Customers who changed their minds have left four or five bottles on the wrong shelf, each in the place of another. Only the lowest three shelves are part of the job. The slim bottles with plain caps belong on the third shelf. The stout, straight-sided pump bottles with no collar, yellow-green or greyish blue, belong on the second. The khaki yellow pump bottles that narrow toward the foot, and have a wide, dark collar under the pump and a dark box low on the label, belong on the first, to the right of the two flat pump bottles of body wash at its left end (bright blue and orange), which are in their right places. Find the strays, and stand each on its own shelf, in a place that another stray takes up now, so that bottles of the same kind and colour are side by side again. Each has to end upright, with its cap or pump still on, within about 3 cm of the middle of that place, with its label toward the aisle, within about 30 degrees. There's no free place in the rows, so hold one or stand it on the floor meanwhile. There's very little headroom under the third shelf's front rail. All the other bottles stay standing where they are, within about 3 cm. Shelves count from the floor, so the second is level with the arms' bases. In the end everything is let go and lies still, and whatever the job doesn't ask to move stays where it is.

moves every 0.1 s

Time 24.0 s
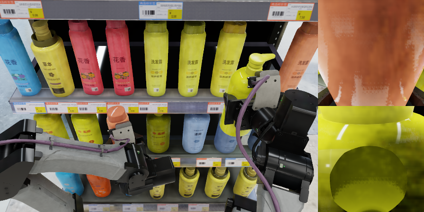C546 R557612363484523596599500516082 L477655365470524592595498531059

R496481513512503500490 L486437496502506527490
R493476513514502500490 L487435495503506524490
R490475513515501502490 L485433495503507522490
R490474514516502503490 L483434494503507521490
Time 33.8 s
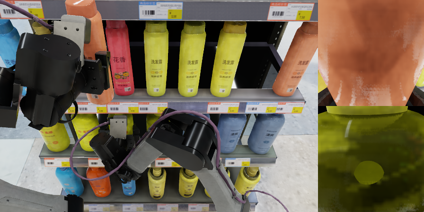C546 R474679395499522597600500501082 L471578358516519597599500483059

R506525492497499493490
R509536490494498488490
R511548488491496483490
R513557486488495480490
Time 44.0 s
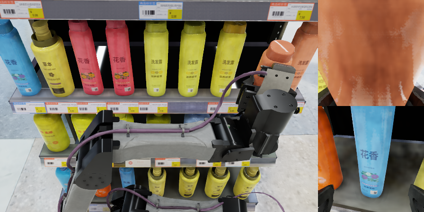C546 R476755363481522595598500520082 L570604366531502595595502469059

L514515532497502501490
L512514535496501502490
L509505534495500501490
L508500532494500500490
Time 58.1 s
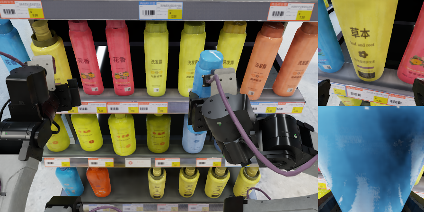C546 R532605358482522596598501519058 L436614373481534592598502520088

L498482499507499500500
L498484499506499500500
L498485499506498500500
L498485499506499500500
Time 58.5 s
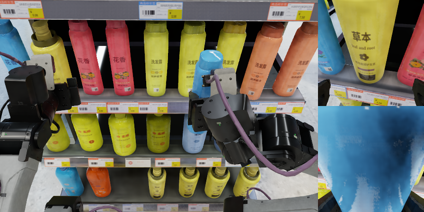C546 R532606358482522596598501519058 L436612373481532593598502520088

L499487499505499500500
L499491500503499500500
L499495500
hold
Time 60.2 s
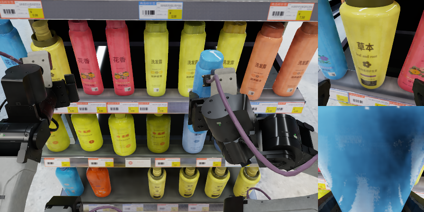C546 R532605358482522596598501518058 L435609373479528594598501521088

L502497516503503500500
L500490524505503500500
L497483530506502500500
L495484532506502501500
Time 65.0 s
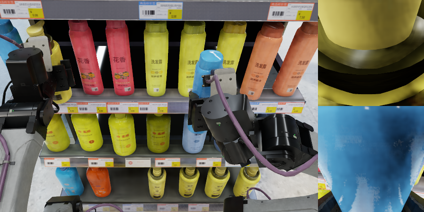C546 R532606358482522596598501518058 L432607383476525594597501524074

L502503455499495498490
L500499454500495497490
L497500466500495497490
L495496466501493497490
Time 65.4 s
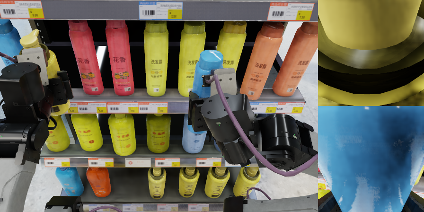C546 R532606358482522596598501518058 L433606371474524593596501526074

L495490465502493496490
L499497469501494495490
L499503472501493494490
L500514481499492494490
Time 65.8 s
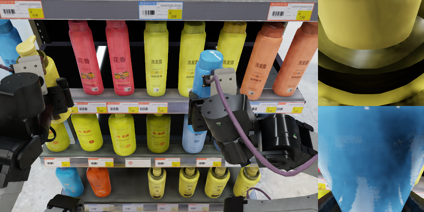C546 R532606358482522596598501518058 L437605363476523594597497525074

L500523487497491495490
L502535494495490496490
L504545497494489498490
L505552498494488500490
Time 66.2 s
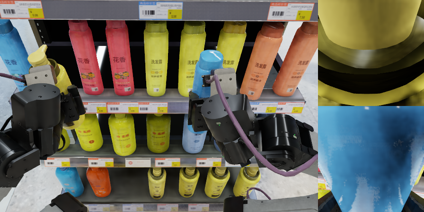C546 R532606358482522596598501518058 L444611362481525595597490522074

L504553498495487503490
L497543497497486504490
L497541498498486507490
L499541497500487509490
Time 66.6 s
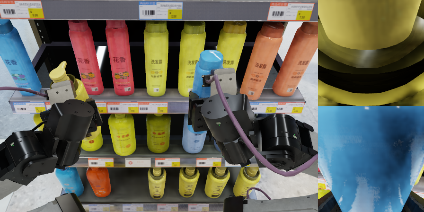C546 R532606358482522596598501518058 L451623363482528594597487522074

L498540497501487511490
L501542496502489513490
L500541496504489514490
L497537495506489514490
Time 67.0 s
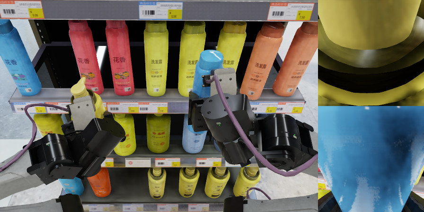C546 R532606358482522596598501518057 L461636364484531594597488521074

L496535495507490515490
L496532496510491515490
L495529496512491516490
L494529495512492517490
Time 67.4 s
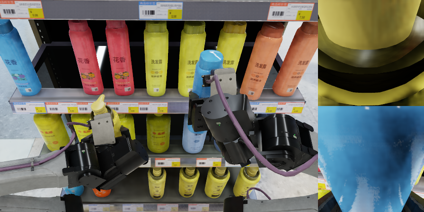C546 R532606358482522596598501518057 L470651363485533593597489520074

L492526495513493517490
L491525495514494517490
L482511497515494518490
L481510497515494520490
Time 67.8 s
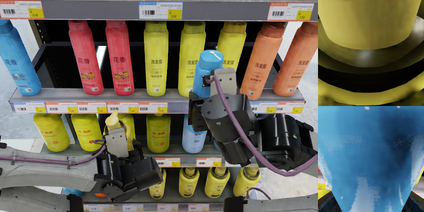C546 R532606358482522596598501518057 L476663362486534593597487520074

L481511497516496521490
L484520496515497524490
L479511496514498524490
R495499501 L477510497515498523490
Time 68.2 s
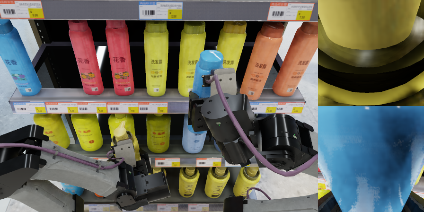C546 R532606358482522596598501518057 L481674361485534593597487520074

R491497502500499501490 L477511497515499523490
R487496502500499502490 L478520495514500526490
R482494502500499503490 L475523495514501529490
R478492502501498503490 L474521496514502528490
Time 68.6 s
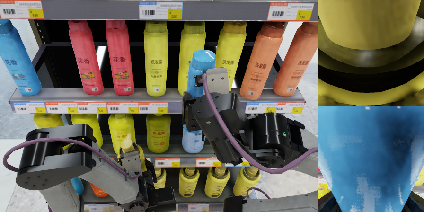C546 R528606359482523596598499518057 L485687359485535592597488520074

R477490502501498504490 L474518497514503527490
R474486502501498506490 L472517498514503527490
R472483502501498506490 L471518498514503528490
R472482502502498507490 L470515499514503529490
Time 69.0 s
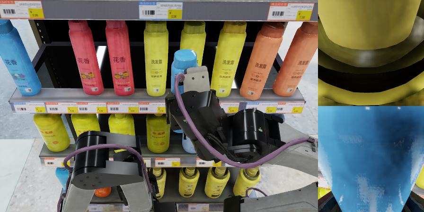C546 R518606361481524595598497520057 L486702357484535592597490520074

R469482502502498507490 L471514500514504529490
R466483502502498507490 L469513501514505529490
R468480502502498507490 L466510501513505530490
R465478502503498508490 L462509502513504532490
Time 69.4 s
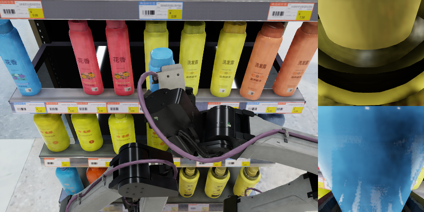C546 R506606362479524595597497523057 L489717357485535593597489520074

R463479502503498507490 L461509502513504533490
R464479502503498506490 L460506502513504534490
R462479502503498506490 L456504503513504535490
R462479502504498506490 L454501504514504536490
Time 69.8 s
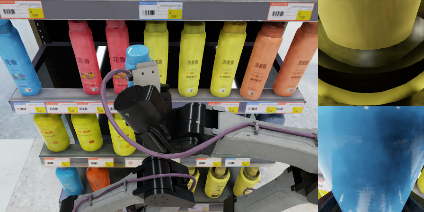C546 R493605363476522595597498525057 L490730357484534593597488521074

R463478501504498507490 L453498504514504536490
R461478501504498506490 L452496506514504537490
R460477501504498506490 L451492507514503536490
R462476501504498507490 L450488508514502538490
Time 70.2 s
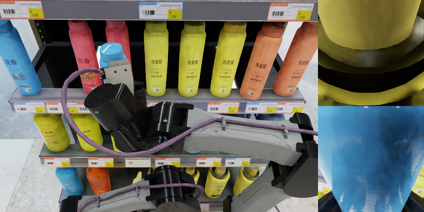C546 R479604364474520594596498527057 L491741357484535592597486522074

R461477500505497507490 L450488509514501537490
R461477500505497507490 L451488509513501537490
R464477500505497507490 L451485508512501536490
R462476500505497507490 L450484506511500536490
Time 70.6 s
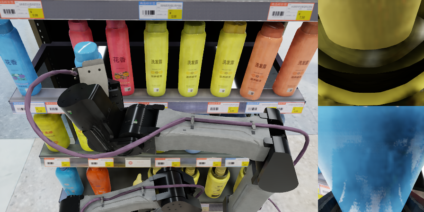C546 R466604365472517595596498529057 L491749360482535592595484525074

R461475499505496507490 L450483505510500535490
R467475498505497507490 L450480503510500536490
R465476498505496508490 L447475501510501537490
R463476498505496507490 L446472499509501538490
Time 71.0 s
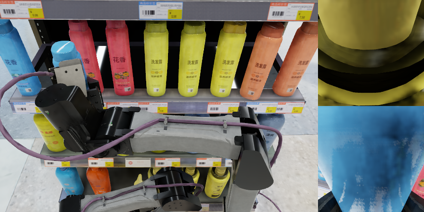C546 R454603366470513595595498530057 L492753362481535592594480527074

R461479499506496507490 L445470498509502539490
R463483498505497506490 L445469497509502539490
R475484497504497505490 L444469497509502539490
R481485497503498504490 L443469497509501539490
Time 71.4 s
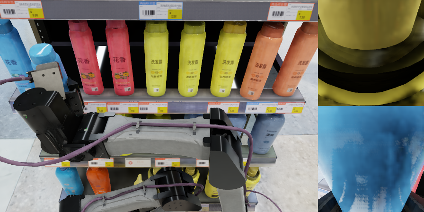C546 R443605367470510595595497531057 L491752362481535592595482527074

R486484497503498504490 L446470497509501539490
R489482497503498505490 L454470499509502536490
R492482496502497506490 L468474500509502528490
R495481495501497505490 L481478501508502521490
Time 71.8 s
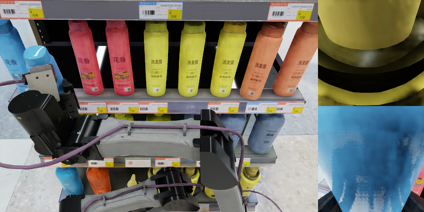C546 R440606367471508595595495529057 L482751361476532592596494527074

R497480495501497506490 L490484501506502516490
R497480495501497506490 L493488501504501513490
R497481495501496505490 L493490500503501512490
R497482495501496505490 L494492500503500511490
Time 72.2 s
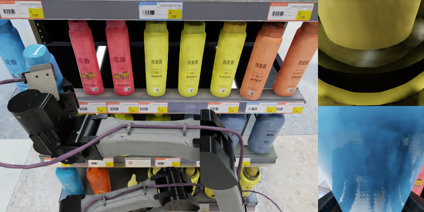C546 R440605367471508596596497529057 L483751361476532592596492527074

R497484495501496504490 L494494500502500510490
R497487496500497504490 L492493499501500512490
R498492498500497502490 L488492498501501514490
R500495499 L486492498501501515490
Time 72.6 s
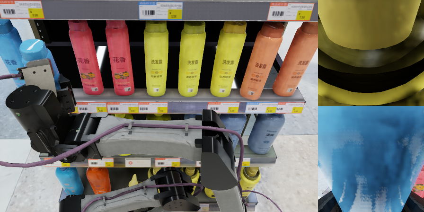C546 R439601366469506595595500531057 L485752362477532592595488528074

L486492498501501516490
L486492498500501516490
R502500500 L485492498500501516490
R503500501 L485492498500501516490
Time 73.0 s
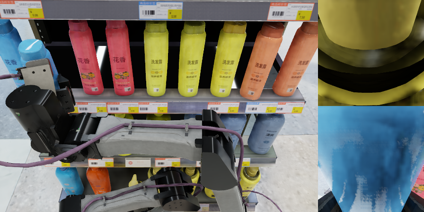C546 R439601366468506594595500532057 L485752362477532592595487528074

R503500501 L485492498500501516490
R503501501 L486492498500501515490
R503501501 L487492498501501514490
R503501501 L489493499501501512490
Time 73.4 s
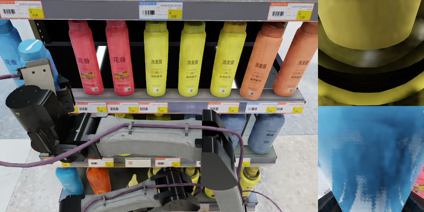C546 R439601366468506594595500532057 L484751361476532592596493528074

R503500500 L491493499501500510490
R502500500 L493495500501500508490
R502498500 L495496500501500506490
R502497500 L499497500
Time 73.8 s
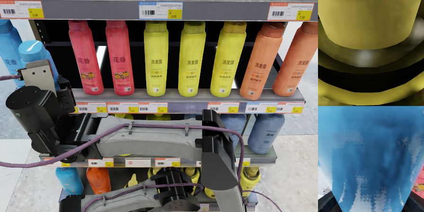C546 R439602366468507594595499532057 L481750361473529592596501528074

R502498500 L501498500
L502499501
L501499501
hold
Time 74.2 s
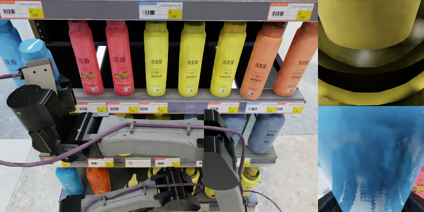C546 R439601366468506594595500532057 L481750361473529592596501528074

hold
hold
R495504506
R491506511500499500490
R487510518
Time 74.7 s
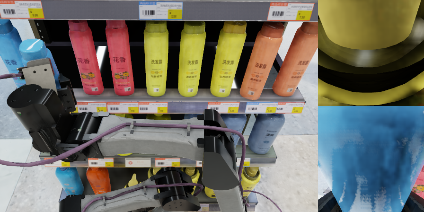C546 R439601367467506594594500533057 L482750361473529592596500528074

R485515525
R483521530498499498490
R480528531496499495490
R479526531495498495490
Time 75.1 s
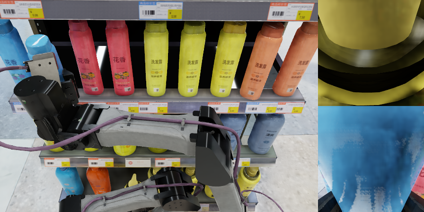C546 R438604376469509595595498532057 L482750361473529592596500528074

R480522530494499496490
R482515528494499497490 L499499503501502501490
R484510526494500498490 L499499506502503502490
R486509524494500498490 L492496508502502506490
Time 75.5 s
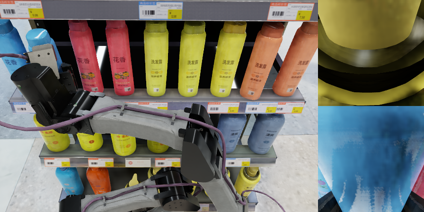C546 R435605384469514594595497532057 L482750362475529592597501526074

R487511522494500498490 L483493511502500509490
R487514521494500498490 L483493514502498507490
R487517521494500497490 L487494515502497504490
R488518520494500497490 L495499516501498500490
